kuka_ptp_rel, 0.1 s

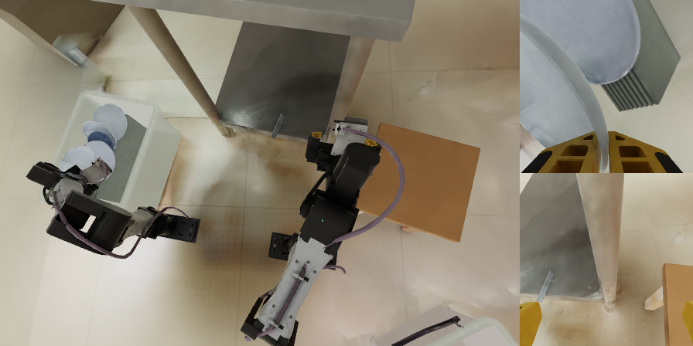R joints -19 51 64 -48 -15 -9, 268 -278 506, 83 -1 -55, -2 -100 -2, 94. L joints 72 75 39 -20 3 114, 101 534 282, 21 52 -83, -61 -60 -53, 3. Camera 31 -214 1126, 21 17 -96, 17 -98 -14

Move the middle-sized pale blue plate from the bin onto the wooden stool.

L: PTP_REL {A1 0.14, A2 0.07, A3 -0.09, A4 0.13, A5 0.27, A6 0.04}
L: GRIP(0.0)
